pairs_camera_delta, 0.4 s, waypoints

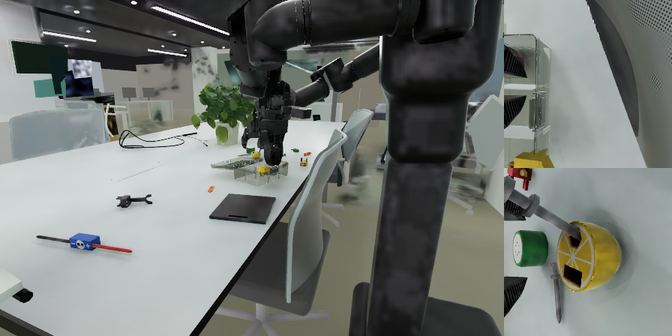R -2 -104 1298, -18 50 85, -96 8 -25, 56. L 72 -20 936, 0 96 28, -68 20 -70, 18. Camera 297, -1 -96 -28

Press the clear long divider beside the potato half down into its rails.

R: position x=+0 y=+0 z=+0 rotation rx=-0.2 ry=+0.1 rz=-0.3 grip=+1 | L: position x=+2 y=+3 z=+1 rotation rx=-0.2 ry=+0.2 rz=-0.4 grip=-18
